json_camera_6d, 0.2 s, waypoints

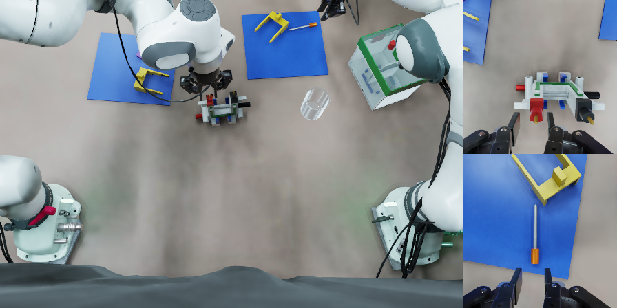R 305 -468 1271, -23 34 91, -24 -93 28, 30. L -66 -170 1083, 1 35 94, 99 -14 4, 37. Camera 1146, 1 -29 -96
{"right": {"position": [0.305, -0.468, 1.271], "rotation": [-0.944, 0.155, -0.293, -0.241, -0.928, 0.285], "gripper": 0.030}, "left": {"position": [-0.066, -0.170, 1.083], "rotation": [-0.146, -0.927, 0.344, 0.989, -0.141, 0.039], "gripper": 0.037}}

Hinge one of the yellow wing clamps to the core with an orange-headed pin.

{"right": {"position": [0.305, -0.468, 1.271], "rotation": [-0.943, 0.156, -0.293, -0.242, -0.928, 0.284], "gripper": 0.031}, "left": {"position": [-0.064, -0.176, 1.073], "rotation": [-0.133, -0.930, 0.342, 0.991, -0.129, 0.035], "gripper": 0.037}}
